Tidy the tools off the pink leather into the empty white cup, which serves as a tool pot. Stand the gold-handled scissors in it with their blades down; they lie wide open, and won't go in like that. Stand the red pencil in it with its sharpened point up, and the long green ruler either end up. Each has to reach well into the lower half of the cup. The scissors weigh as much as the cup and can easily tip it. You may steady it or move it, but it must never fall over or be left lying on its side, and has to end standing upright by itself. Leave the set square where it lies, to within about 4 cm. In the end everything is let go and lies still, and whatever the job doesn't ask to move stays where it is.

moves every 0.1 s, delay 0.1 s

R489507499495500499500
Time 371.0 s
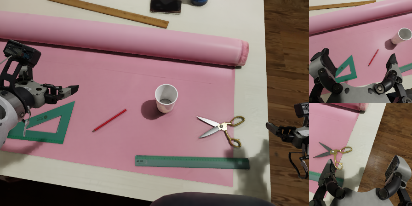C567 R600673311485560578598502518122e610684201 L430635327528558577593502465121e381651229

R478514499490500498500
R475514499486499497500e526475515
R478513499484499497500e532466521
R486513499482501496500
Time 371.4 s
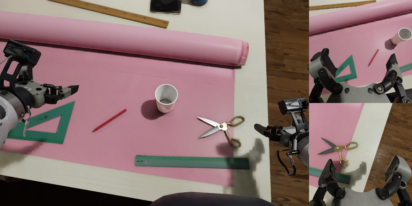C567 R591679310486572568599503517122e615678205 L430635327528558577593502465121e381651229

R485512500482503499500
R489509500484506500500e528447525
R494509500485509500500e522449524
R497507500485510499500
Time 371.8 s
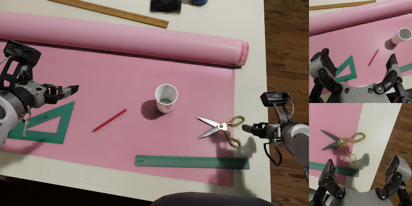C567 R584685309488587547599508509122e626661216 L430635327528558577593502465121e381651229

R496506501486510500500
R494505502487510500500
R494506501486511500500
R495505502486511499500
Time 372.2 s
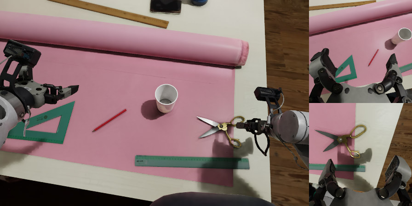C567 R581689308493596528599510491122e628646227 L430635327528558577593502465121e381651229

R495505503487511498500
R495505502487511498500
R495505502486511498500
R496507503489511499500
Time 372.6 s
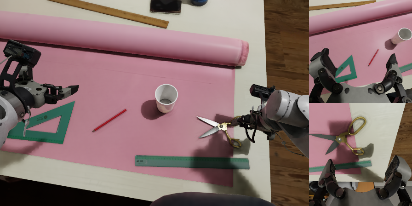C567 R578692307497600508596505473122e624633237 L430635327528558577593502465121e381651229

R497504503496508498500
R495506500497511498500e478420512
R495508499499518497500e469406513
R503509501500526494500e462408513
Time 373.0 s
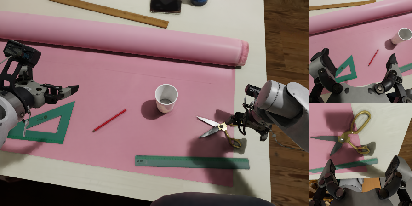C567 R573695307494600499594505465122e619622243 L430635327528558577593502465121e381651229

R512510502500532493500e461422510
R517510502500535493500e462437509
R519510503501536492500e467451507
R517510503501535493500e472466507
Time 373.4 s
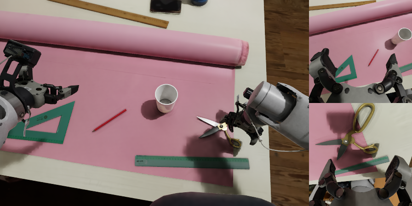C567 R569699307494600499583504445122e611604247 L430635327528558577593502465121e381651229

R513510501500532494500e479479506
R509510499499527496500e483486506
R506507499499515497500
R504505500500510498500
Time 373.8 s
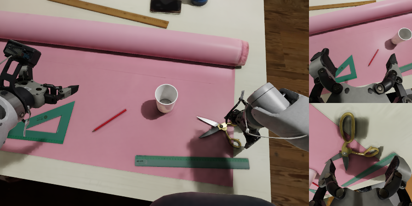C567 R572702307498600500557501418122e604596249 L430635327528558577593502465121e381651229

R500505501500513499500
R501504500500510499500e479486505
R501504500500506499500e477484505
R504504500500506498500
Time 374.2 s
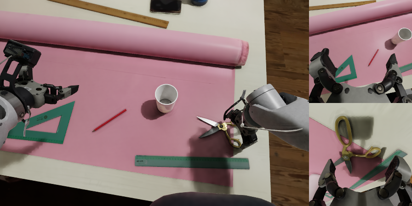C567 R571704307498600500544501410122e599594251 L430635327528558577593502465121e381651229

R503504500500504499500
R502502500
Re492495502
Re492495501
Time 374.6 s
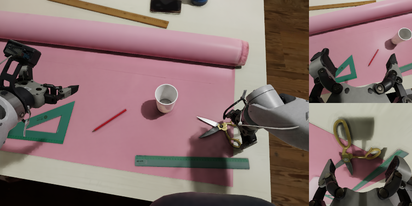C567 R571705307499600500540500408122e596592251 L430635327528558577593502465121e381651229

R503500500
hold
hold
hold
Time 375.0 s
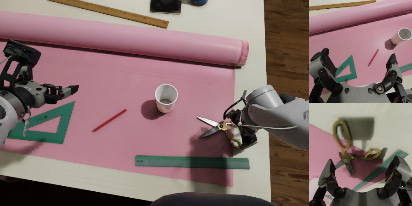C567 R572706307500600500540500408122e594591252 L430635327528558577593502465121e381651229

hold
R500502500
R499505500
R499507499
R500505499e487496504
R500505499e484494504
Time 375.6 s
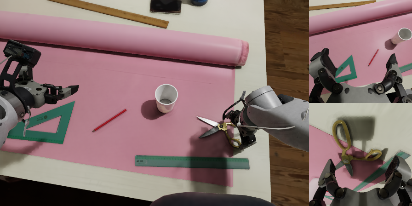C567 R571707307499600500540500408122e593591252 L430635327528558577593502465121e381651229

R501505500
R500506499
R500505499
R500505499e490499504
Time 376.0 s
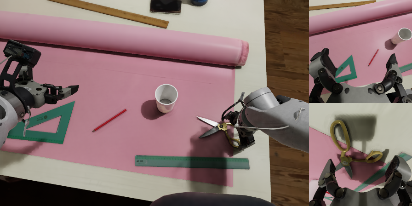C567 R571709307499600500540500408122e590591254 L430635327528558577593502465121e381651229

R500506500e488499504
R501507499
R500505500
R500505499
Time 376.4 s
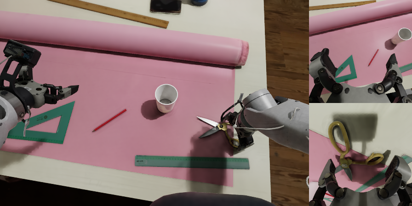C567 R571711307500600500540500408122e587591255 L430635327528558577593502465121e381651229

R500506500
R500507499e492501504
R501505499e490499503
R501503499
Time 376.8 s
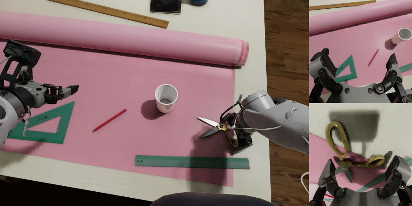C567 R571713307499600500540500408122e586592256 L430635327528558577593502465121e381651229

R501503500
R500504500
R500504499
R500504499
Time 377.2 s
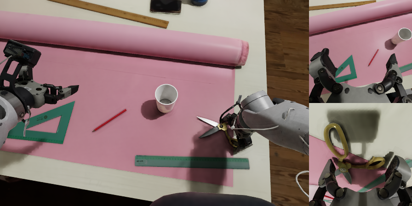C567 R571714307500600500540500408122e584592256 L430635327528558577593502465121e381651229

R501504499
R501504500
R500500500
hold
hold
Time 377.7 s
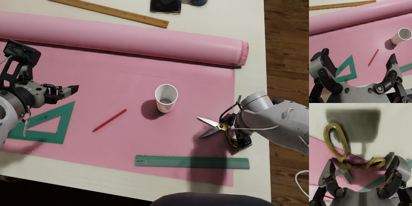C567 R571714307499600500540500408122e584592257 L430635327528558577593502465121e381651229

hold
R500499500
R500497500
R500495500500500500479
R500494500500500500479
R500495499500500500462
R499496499500500500473
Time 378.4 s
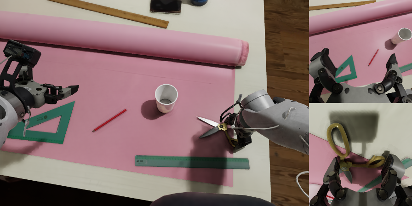C567 R571713308500600500540500408100e584591256 L430635327528558577593502465121e381651229

R499498499500500501460e493496500
R500499499500500501470e492497501
R501499499500500499481
R500500499499500499485
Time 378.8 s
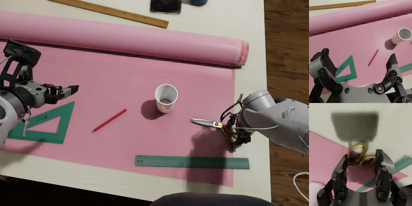C567 R571712308499600500540501408066e582590256 L430635327528558577593502465121e381651229

R500500500500500500485
R500500500500500501485
hold
hold
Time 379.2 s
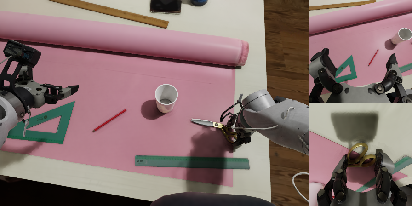C567 R571712307499600500540501408067e582589256 L430635327528558577593502465121e381651229

hold
R500490500
R500480500
R499469504501499499490 Le491485490
R498464505 Le488480487
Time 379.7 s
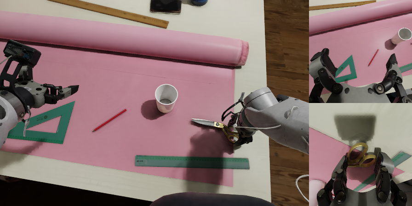C567 R571707307500600499539499408067e582587254 L430635327528557577593502464121e380650229

R497465506502498500490 L497501500
R496465508504496499490
R495463509505494498490e485478484 Le492484491
R494461511506492497490e482478483 Le491480489
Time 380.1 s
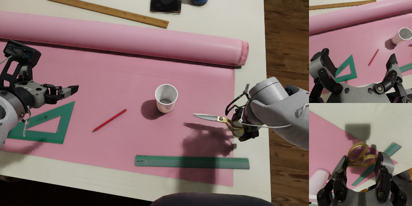C567 R571693308501600501543501410067e581580248 L430635327528558577593502464121e378647226

R499474508505495497490
R497475509505494497490
R495470511506490495490e484486487
R492466515508489495490e481485485 Le495486493
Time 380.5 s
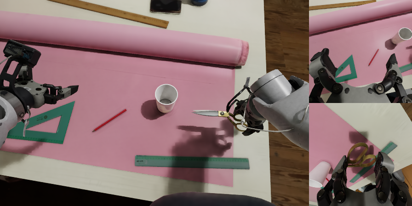C567 R570682311505600508552505415067e576574243 L430635327528558577593502465121e377643224

R493467515508489495490 L511506500501501499500e495488493
R492467516507489495490 L521514500501502499500
R489469515507490496490 L525517498500503499500
R488471516508490496490e482491489 L525519499501505499500
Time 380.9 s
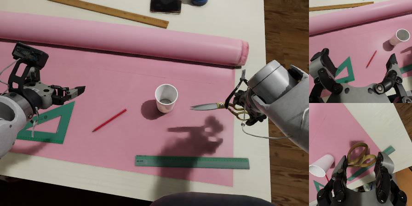C567 R567670317510598519565508424067e571569238 L435638328530556577593501463121e376641223

R487473516507490495490e481492490 L527521499503507497500
R489472517507490494490 L530526498503508496500
R492482512505493497490 L519518498502505497500
R490483511505493498490 L518518497502505497500
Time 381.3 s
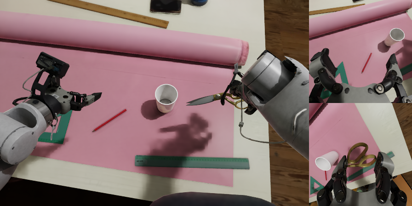C567 R563660323512595529575510435067e566566234 L445646328538552577590500456121e377647222

R488481514506491496490 L523521499503507496500
R485476518508490495490e487497494 L528529497502509495500
R489484511505493497490 L517519498501505497500
R489485511505493497490 L516519498501505497500
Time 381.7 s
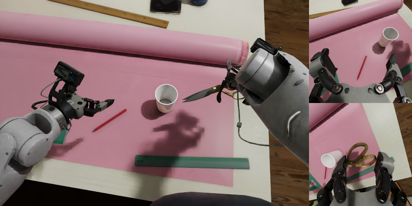C567 R558653328513592538582511445067e563565232 L453654328547546575585498447121e380653221

R486483516506490496490 L522522499504508495500
R483480518507489495490 L524529497503508495500e509520494
R482481518508489495490 L523529498503508495500
R479480519509487495490 L525528498503509494500
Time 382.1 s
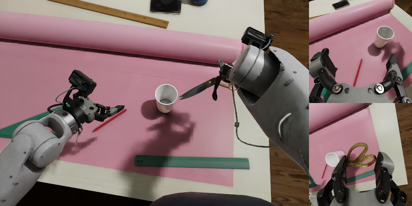C567 R554647333513587547590510457067e561565231 L462662328557539572579498439121e382659220

R484484515507490496490e503500500 L518522498501507495500
R482485516508489495490e504501502 L518521498502507495500
R477484520509486494490 L521522500505509494500
R474485521510484494490 L522526499503509494500
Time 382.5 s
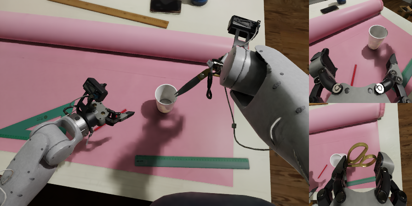C567 R547641340510580559596507474066e560565231 L471671328568531566570497429121e387665220

R475486521510484493490 L519523500503508494500
R476490518510485493490 L517519501504509494500
R475491517510485493490e505503506 L515518501503508495500
R476493515510484493490e508504507 L513515502503507495500
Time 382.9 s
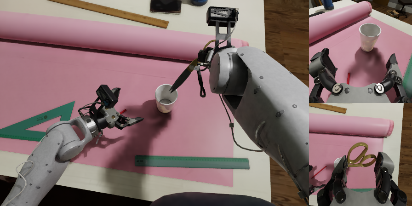C567 R537636348503570572600499497066e558565232 L479681328579522558560497420121e392671222

R475495514509484495490 L513513501503507495500
R477497512509485494490 L510512502503507495500
R478498512510485493490 L510510502503507495500
R480499510510484492490e505504507 L508509502503506495500
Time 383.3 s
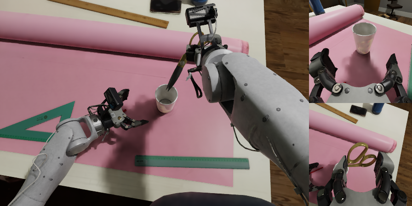C567 R527634354491559580597488519066e559567235 L485686328586515549550499413121e397675226

R482500508510485493490e508505508 L508508502503506495500
R481502506509485495490 L506507503502504496500
R481503505509485494490 L505505503501503497500
R486504504509486493490 L505504502500502497500
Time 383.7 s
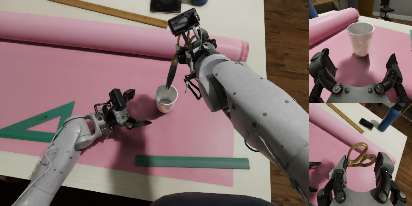C567 R519634357477548585589474538066e560569238 L489690329590509543543501410121e402678230

R489505502508487494490 L504503502e497495507
R493504501505492496490e507504506 L502502501e494493505
R496504501503495497490e508504506 L498501500
R494503501503496499490 L496499500
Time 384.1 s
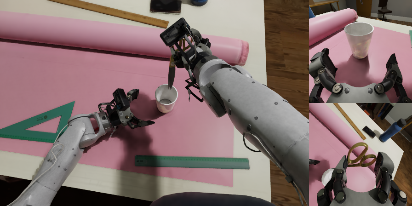C567 R515636358468542585579463548066e560570240 L492691330591507541541500409121e402677232

R494503501503496499490 L496499500
R496502500502497499490 L496499500
R498503500 L496499500e493493502
R498504501 L497500500e492493503
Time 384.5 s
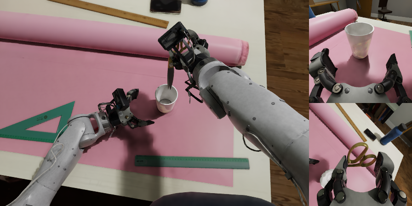C567 R513637358465539585577460550066e561571241 L491691330591507541542500409121e402677232

R499505501
R499502501e506503503
Re506502502
R499498500
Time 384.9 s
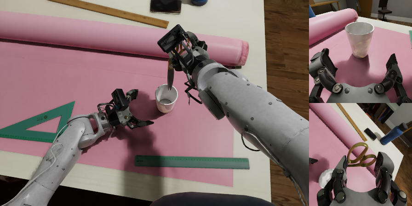C567 R513639358465540585576460551066e561572243 L491691330591507541542500409121e400675233

R499498500
R498498500
R499498500
hold
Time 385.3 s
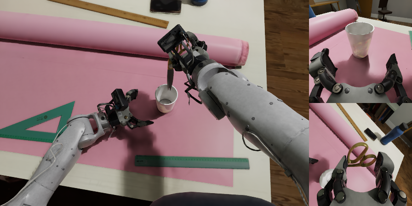C567 R513639358465540585576460551066e562572243 L491691330591507541542500409121e401675233

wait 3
R498499500500500502490 L513501507
R497499499499501505490 L526503513
R498516497499501504490 L534503513
R499532496 L533502514
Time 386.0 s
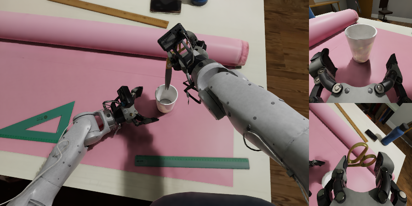C567 R512638358463537585578463550066e563573243 L497692333591507542542500409121e405677237

R500540494 L530501513501500501483
R500538495e506515515 L528500511501500501483
R501533496e508515515 L516500505500500500461
R499530495 L506500501500500500470
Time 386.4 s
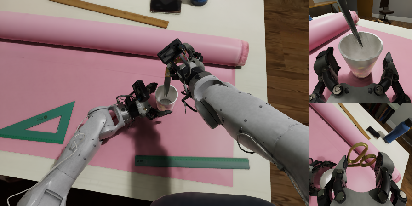C567 R512651357464537585578463550066e564577248 L508692338591507542542501409100e413679243

R499526496 L500502501500500500482
R499525496 L500502500500500500490
R500523496 L500502500499500501490
R501522496 L500502500499500501490
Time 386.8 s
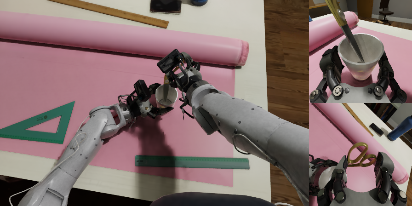C567 R512660355463537585579464550066e565582253 L509692339590506542542500409086e414679243

R501519497e505511508
R501517498e505510508
R500512498
R499509498
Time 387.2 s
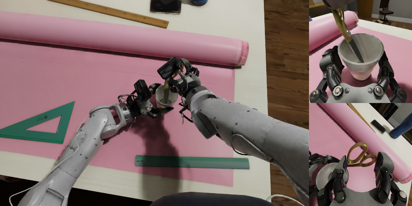C567 R512667354463538585579464550066e565585255 L509692339590507542542500409086e414679243

R499508499
R499509499
R500506499
R501506499
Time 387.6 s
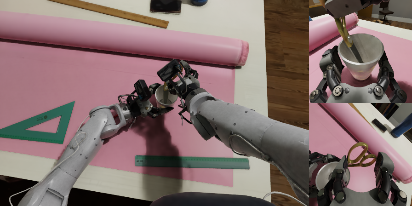C567 R512669354463538585579464550066e565587256 L509692339590507542542500409086e414679243

R501507499
R501509499
R500506499 Le497497503
R500504499 Le497497503
